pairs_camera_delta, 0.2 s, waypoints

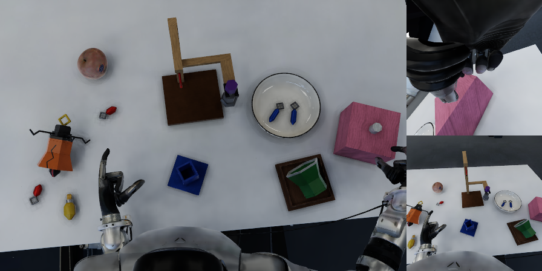R 420 48 857, -41 -39 83, -86 46 -21, 40, tips -14 -71 138, -14 -124 135, 0 -77 86, 15 -79 83, 27 -83 74. L -171 75 852, 70 -72 1, -69 -67 26, 90, tips -10 46 135, -15 156 122, 6 81 79, 21 83 75, 35 84 71. Camera 956, 0 -26 -97

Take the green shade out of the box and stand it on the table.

R: position x=-32 y=+34 z=-17 rotation rx=+5.9 ry=-8.9 rz=+1.9 grip=+18 thumb thumb_x=-1 thumb_y=+4 thumb_z=+1 index index_x=-2 index_y=-6 index_z=+0 | L: position x=+0 y=+0 z=+0
